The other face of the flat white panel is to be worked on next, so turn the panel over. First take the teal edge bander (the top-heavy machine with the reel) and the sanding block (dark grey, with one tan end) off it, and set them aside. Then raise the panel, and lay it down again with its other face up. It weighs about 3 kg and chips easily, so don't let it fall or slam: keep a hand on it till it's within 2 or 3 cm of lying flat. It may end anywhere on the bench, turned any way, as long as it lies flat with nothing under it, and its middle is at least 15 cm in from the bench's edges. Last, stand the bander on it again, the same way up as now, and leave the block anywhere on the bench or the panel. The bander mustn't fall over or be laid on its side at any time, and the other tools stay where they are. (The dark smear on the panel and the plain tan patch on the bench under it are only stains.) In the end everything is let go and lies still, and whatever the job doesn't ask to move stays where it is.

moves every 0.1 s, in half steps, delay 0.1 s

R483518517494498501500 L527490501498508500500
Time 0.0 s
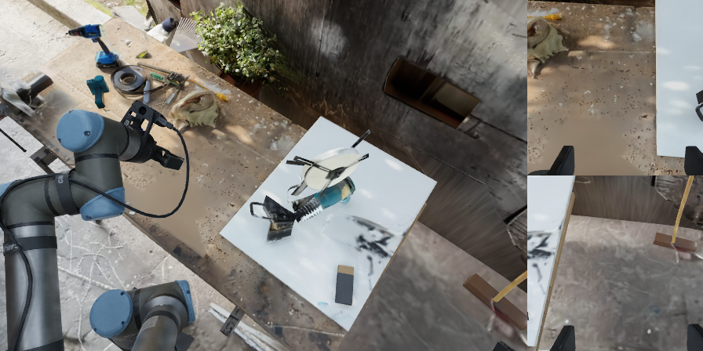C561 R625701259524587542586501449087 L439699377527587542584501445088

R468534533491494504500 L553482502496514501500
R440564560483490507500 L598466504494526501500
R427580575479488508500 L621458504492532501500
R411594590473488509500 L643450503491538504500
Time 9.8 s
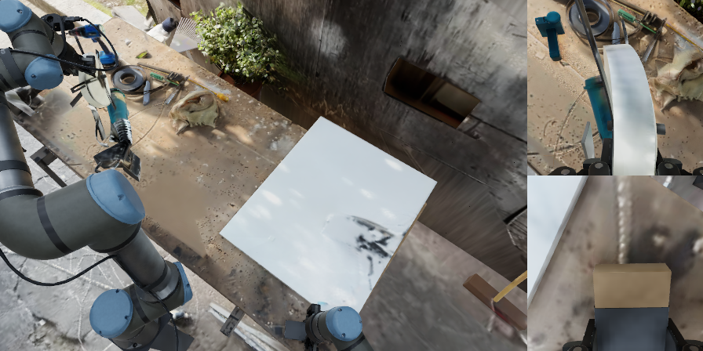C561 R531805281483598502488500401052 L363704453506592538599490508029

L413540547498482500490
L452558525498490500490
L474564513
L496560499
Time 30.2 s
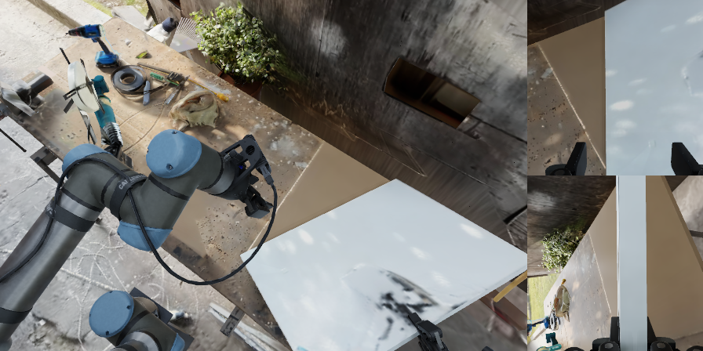C561 R589738282478554581525584451017 L499686340546586520543498410071

R472468471493508497490 L497480472
R474468470493508497490 L497480472502504498500
R475466474493508497490 L497480472
R475466474493508495490 L499482472
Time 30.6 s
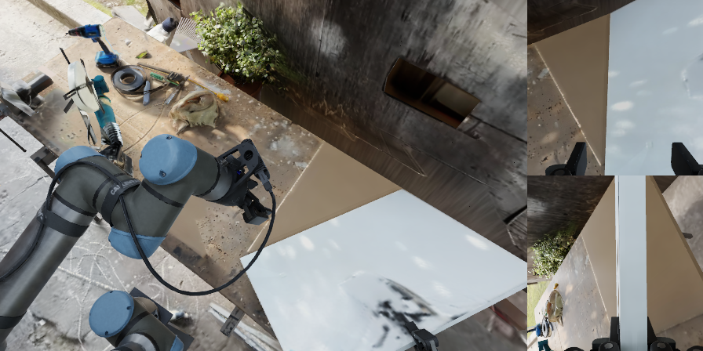C561 R585733276484559579524580446018 L499683336547586520541499409071

R477466476493506495490 L499482474500502498500
R481468475493506495490 L497482474
R484468479491504498490 L497480474502504498500
R484468479491504498490 L499480472
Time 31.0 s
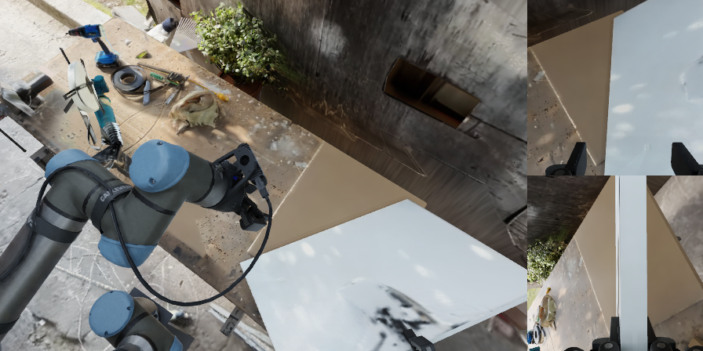C561 R580727271489564576524576440017 L498679330549585520540498408071

R488468480493504497490 L499480472
R490468480493504497490 L497482472502502498500
R492470481493502497490 L497482474
R492470481491502498490 L497480472
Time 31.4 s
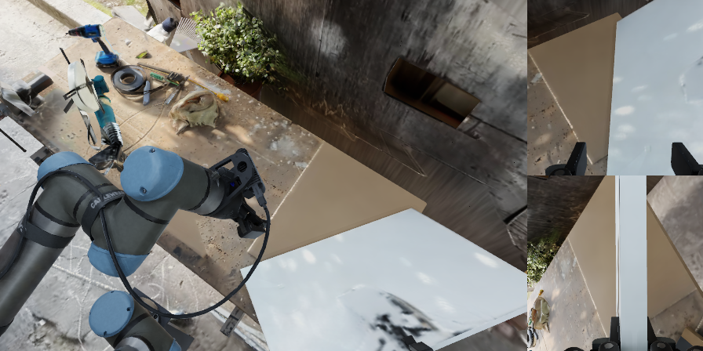C561 R579723267492567574524573436018 L498676326550585520539499408071

R495470483493500497490 L499480472500504500500
R495468485493500497490 L497482472
R496466489491500496490 L497482474502504498500
R492466489489500496490 L499482474
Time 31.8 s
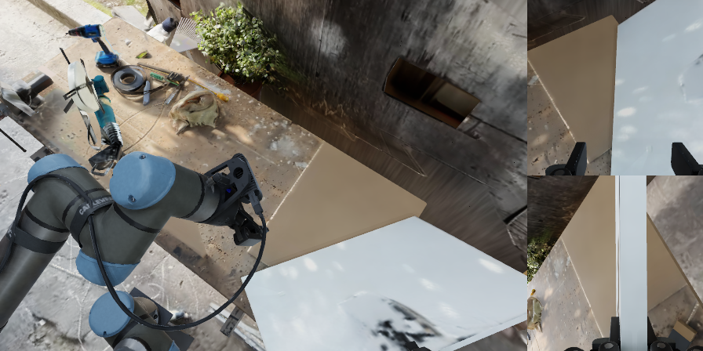C561 R578718264493571570525569432018 L497672321550584519537499407071

R493464495489500496490 L499480474
R491464498489500496490 L499480472500502500500
R485456509487500494490 L497482472502504500500
R483450517482500493490 L497482474
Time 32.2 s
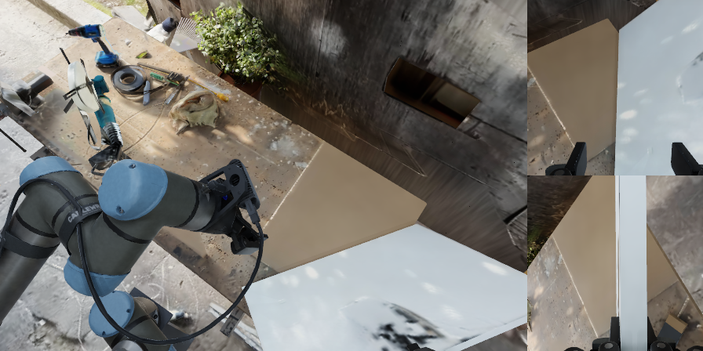C561 R576712263495576565527564428017 L497669316552584519536499407071

R475442541478500490490 L497482476
R472438556474500491490 L498484478500502498500
R463440574473500489490 L499492486
R464442580473500489490 L500496492
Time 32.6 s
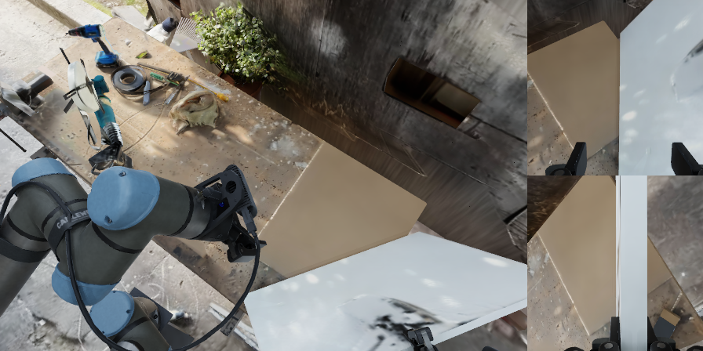C561 R572701270499584554530552420017 L496666312553583519535500406071

R461450587473500489514
R464456588474500491507
R466464590476500492507
R466472590476500490500
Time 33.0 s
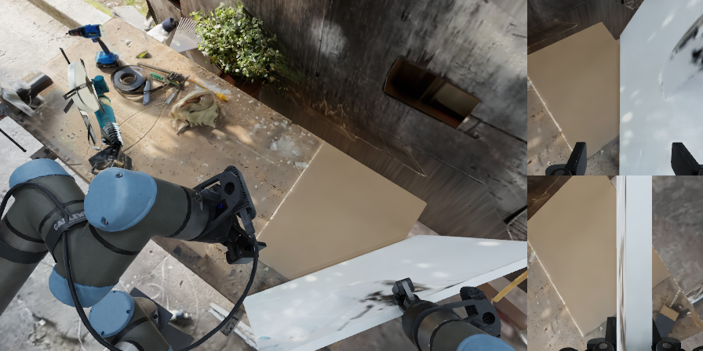C561 R565692285504592540532536413024 L496665312553583519534499406071

R467480592478500492500
R467484592478500492500
R500500500500500500500
R500500500500500500500
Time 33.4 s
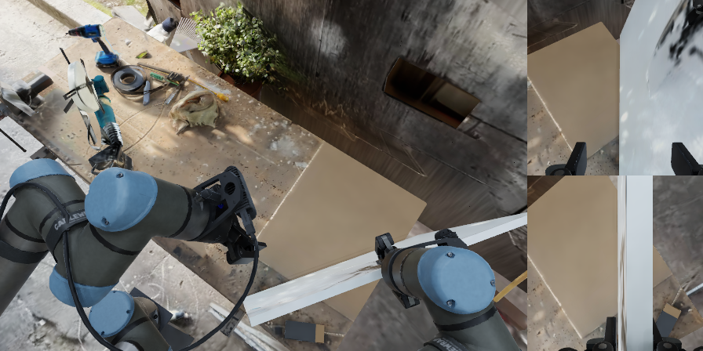C561 R560687301508596527533523409024 L496665312553583519534499406071

R506502487
R496518503
R494500509
R503524483
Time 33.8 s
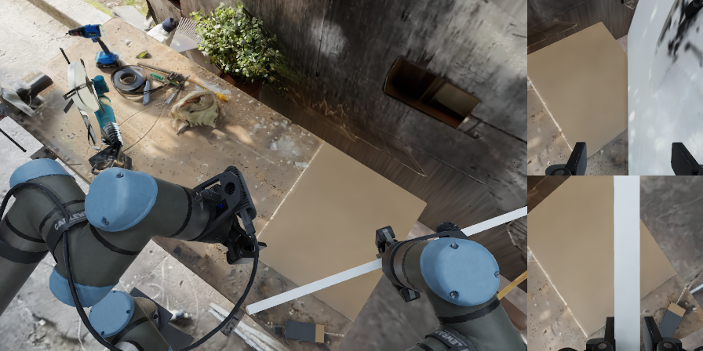C561 R560685300507595529532526409025 L496665312553583519534499406071

R494514503
R500506498
R500506498
R500506500
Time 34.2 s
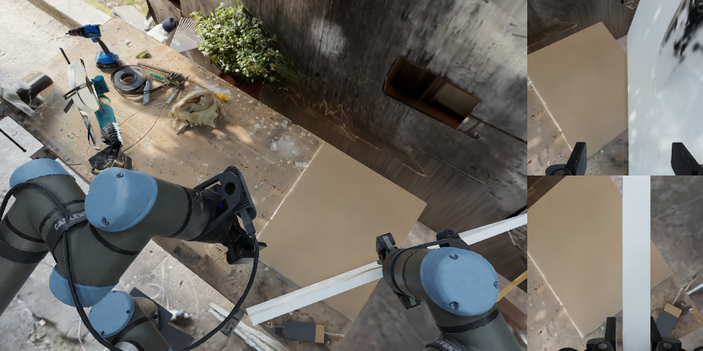C561 R560687299507595530533526409025 L496665312553583519534499406071

R500506500
R500506500
R500506500
R498504500
hold
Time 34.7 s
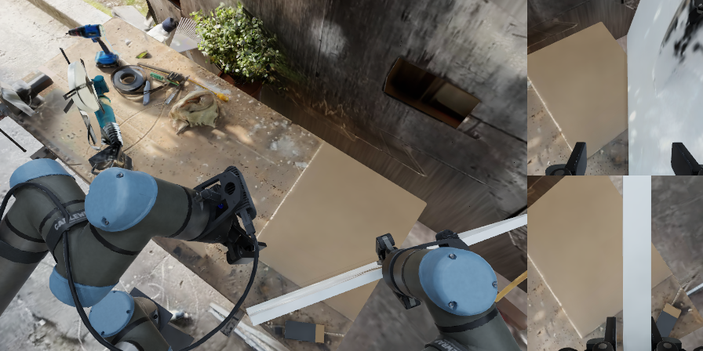C561 R560687299508595529533525409025 L496665312553583519534499406071

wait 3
R496498513496500499500
R491496526493500497500
R483492548489500496500
R480492557487500494500
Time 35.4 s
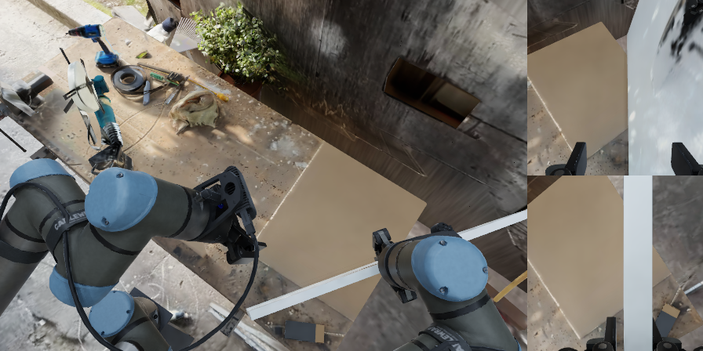C561 R559687302509596526533522408025 L496665312553583519534499406071

R477490570485500495500
R477492570487500494500
R477494570487500496500
R478496565489500496500
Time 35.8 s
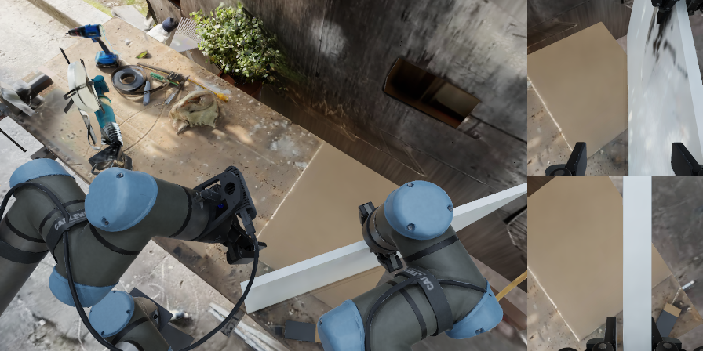C561 R554686315513598517534512407024 L496665312553583519534499406071

R481496561489500496500
R482498554491500496500
R485500550489500496500
R487500547491500496500
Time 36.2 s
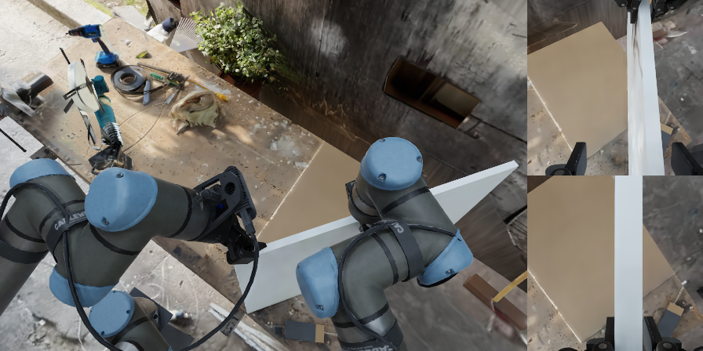C561 R551686324515598511534505406024 L496665312553583519534499406071

R487498541491500498500
R490498534493500497500
R495498519
R500500508
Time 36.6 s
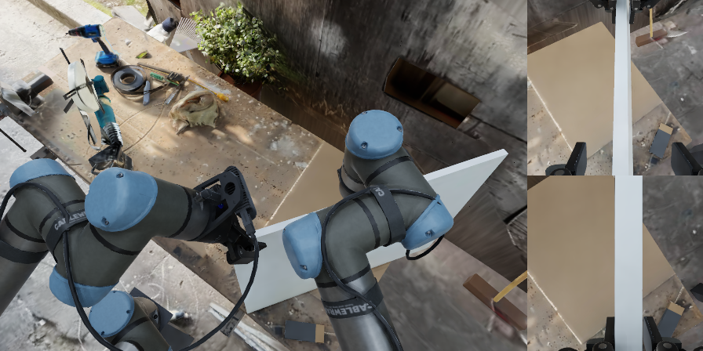C561 R548686331516598506534500406024 L496665312553583519534499406071

hold
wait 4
L518506511496500499500
L537514522493502497500
L555520532491502496493
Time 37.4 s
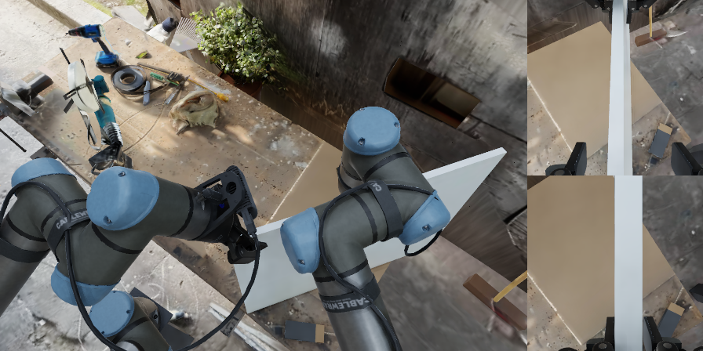C561 R548686332517598506534499406024 L498666313553583518534498406071

L557520534491502496493
L557524532489502498490
L555526530491502498500
L547530522494500499495
